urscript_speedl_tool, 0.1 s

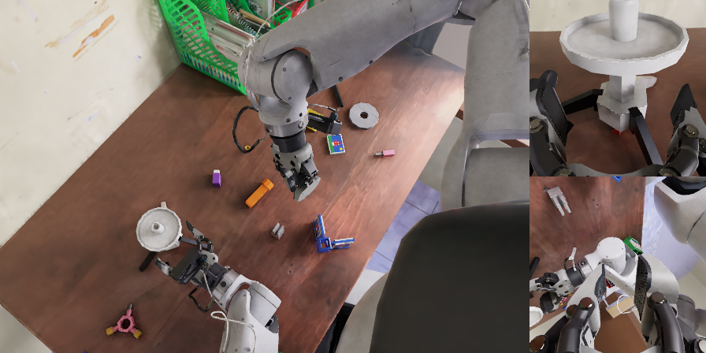R 69 648 223, 22 85 -48, 66 -49 -57, 27. L -217 819 155, -80 -2 60, 60 0 80, 96. Camera 903, 0 93 36, 100 0 0

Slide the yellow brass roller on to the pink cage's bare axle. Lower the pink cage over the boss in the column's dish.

speedl(in_tool([0.000, 0.000, 0.000, 0.00, 0.00, 0.00]), a=5) # right
rq_move(199) # right
speedl(in_tool([0.002, 0.005, -0.058, 0.00, 0.00, 0.00]), a=5) # left
rq_move(11) # left
